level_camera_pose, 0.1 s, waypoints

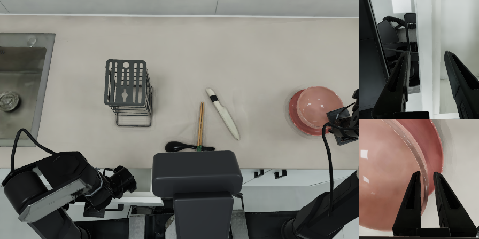R 486 877 280, 9 95 29, 32 25 -91, 11. L -246 928 62, -29 96 4, 6 -3 100, 37. Camera 939, 1 94 33, 100 -1 0
R622719320509595529532525409011 L439732266471596504506497600037

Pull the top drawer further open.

R622719320509596528532524408032 L429730270494600508500492600036
